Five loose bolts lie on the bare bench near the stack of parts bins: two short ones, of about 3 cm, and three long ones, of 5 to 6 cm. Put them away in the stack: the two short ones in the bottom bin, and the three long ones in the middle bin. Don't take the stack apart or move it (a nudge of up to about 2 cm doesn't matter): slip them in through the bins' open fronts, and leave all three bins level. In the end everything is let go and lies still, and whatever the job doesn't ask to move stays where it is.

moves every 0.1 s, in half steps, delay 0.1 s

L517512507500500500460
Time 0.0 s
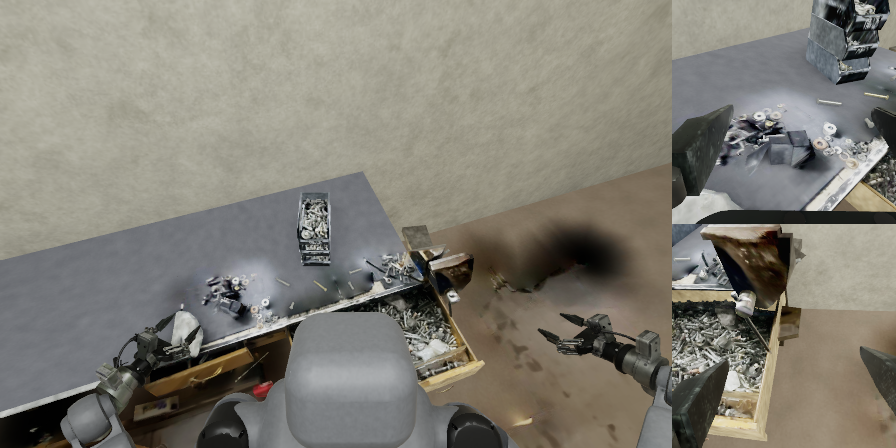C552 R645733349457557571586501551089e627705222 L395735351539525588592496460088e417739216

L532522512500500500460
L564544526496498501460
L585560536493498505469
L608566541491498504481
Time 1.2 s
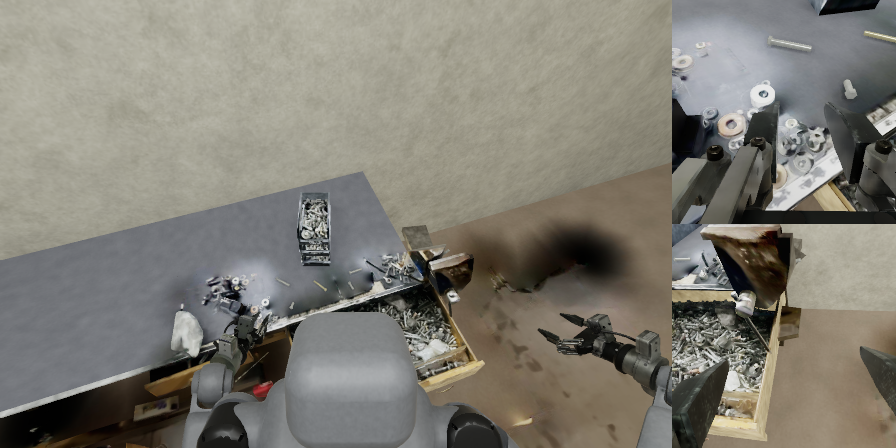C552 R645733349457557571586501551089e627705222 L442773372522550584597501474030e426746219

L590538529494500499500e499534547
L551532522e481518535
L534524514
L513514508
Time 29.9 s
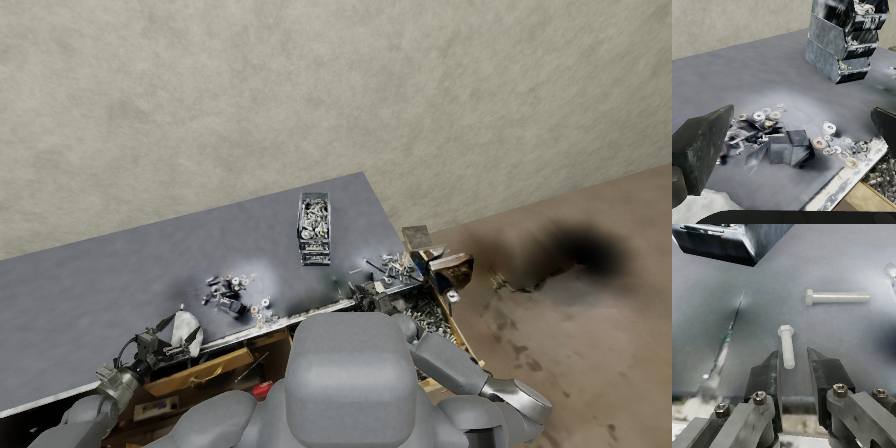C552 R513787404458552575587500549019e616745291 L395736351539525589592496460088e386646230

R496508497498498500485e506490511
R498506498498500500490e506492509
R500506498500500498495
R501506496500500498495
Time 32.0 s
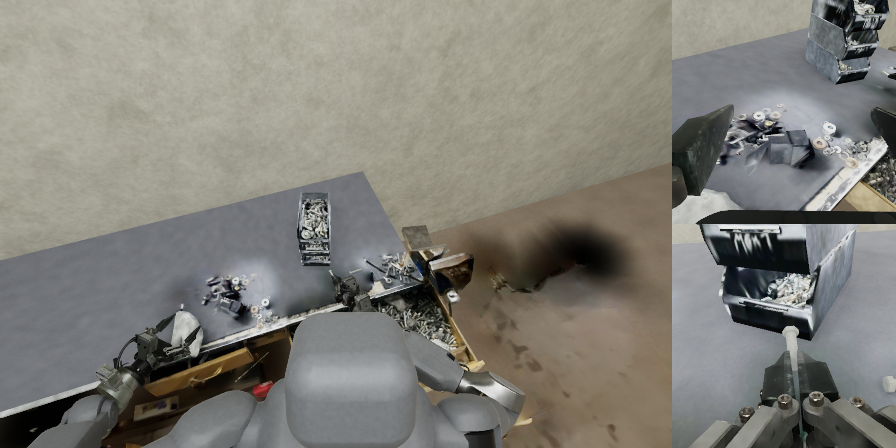C552 R494777410453534582587499550006e605752298 L395736351539525589592496460088e386646230

R451486532509500506495
R474488528
R488486518
R494486509
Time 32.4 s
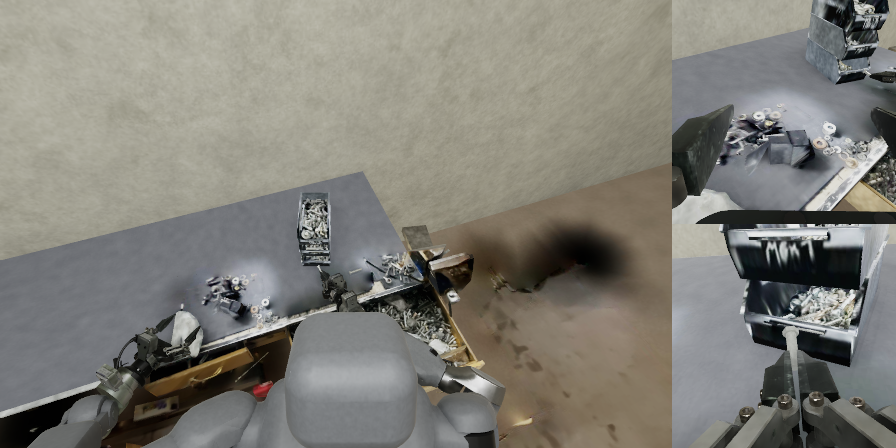C552 R483778416452528583587499550006e596756302 L395736351539525589592496460088e386646230

R499486506
R499486506
R499486506
R499488504
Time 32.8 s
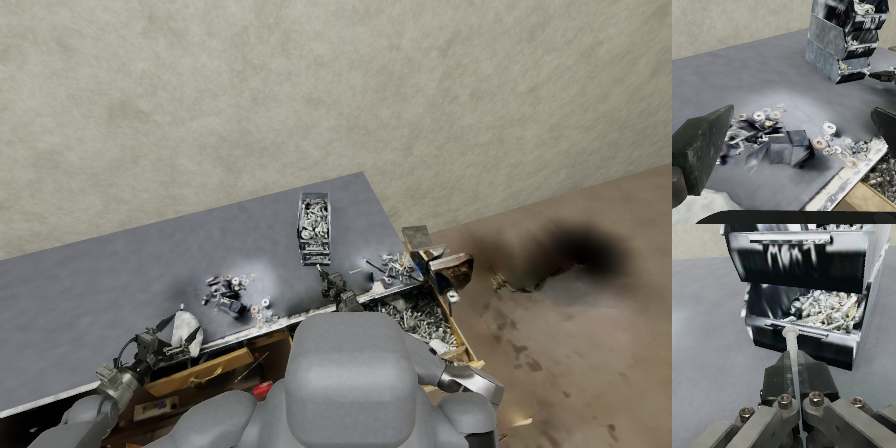C552 R482777416452527584587499550006e595756303 L395736351539525589592496460088e386646230

R500492502
R500494502
hold
hold
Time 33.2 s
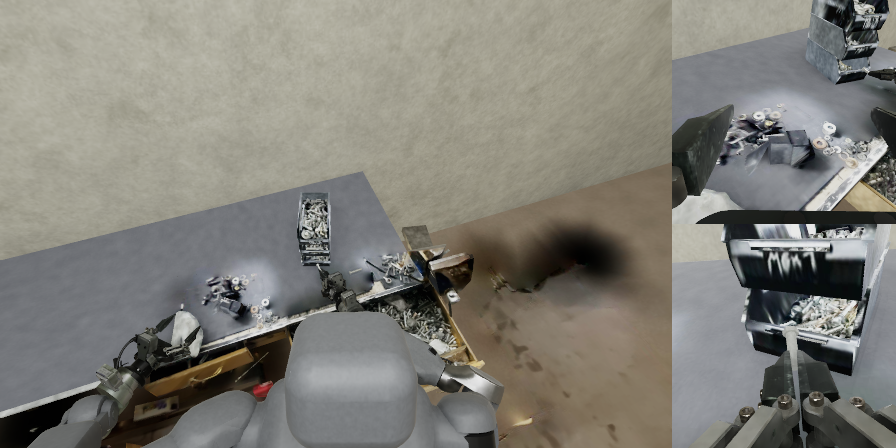C552 R482776416452526584587499550006e595756304 L395736351539525589592496460088e386646230

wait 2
R495498513
R489496528502500502495
R485496538
R484500540
R485500538
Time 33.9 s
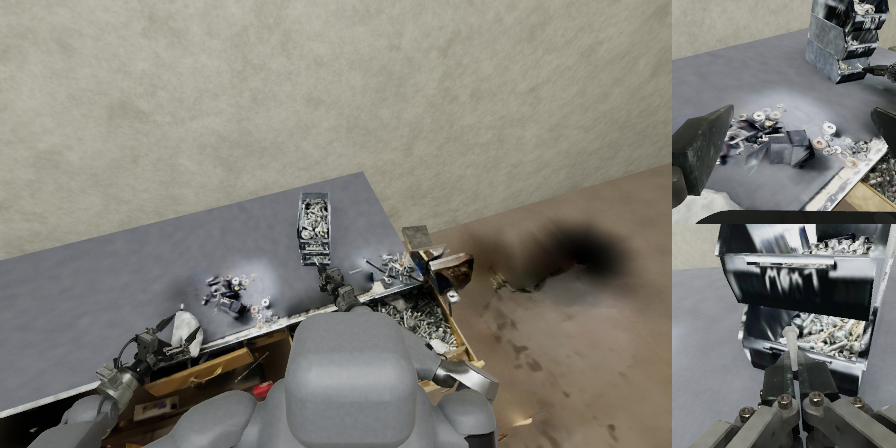C552 R480775422452525584587500550006e592756307 L395736351539525589592496460088e386646230

R487502534
R489506528
R489506524e478504508
R492508519
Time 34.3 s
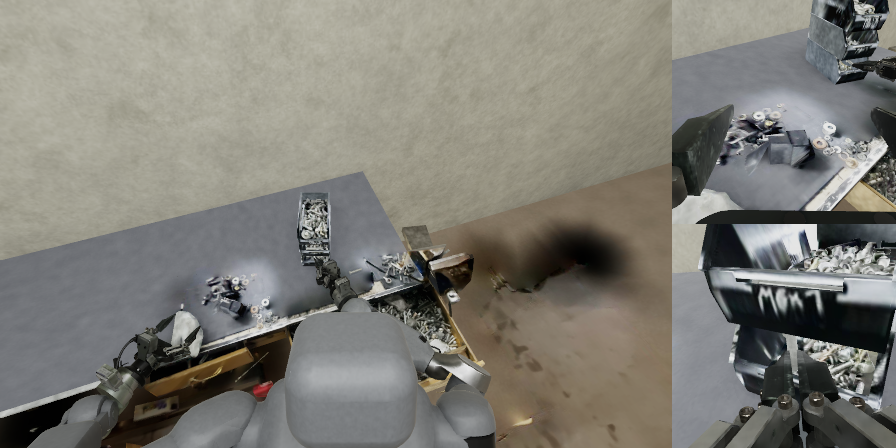C552 R477775428452525584587500550006e588755311 L395736351539525589592496460088e386646230

R495512515
R499512508500500500514
R499506504500500500509
R500506500500500500506
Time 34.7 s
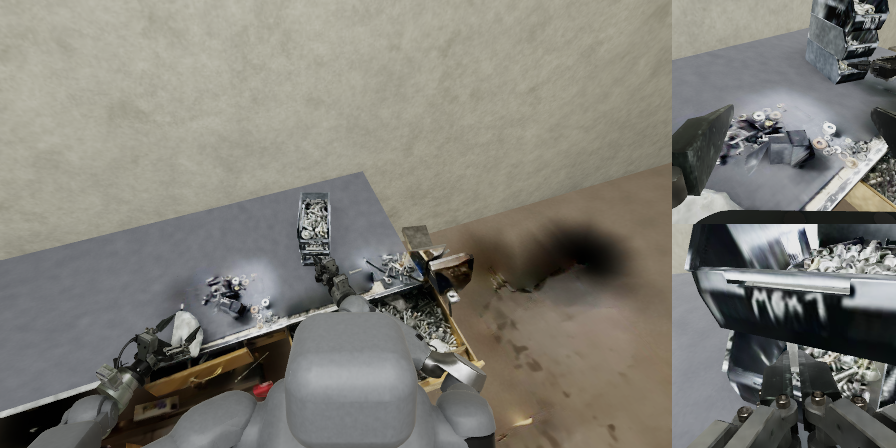C552 R476776431452524584587500550011e585756311 L395736351539525589592496460088e386646230

R500504498
R500506498
R500506498
R500506498
R500504498
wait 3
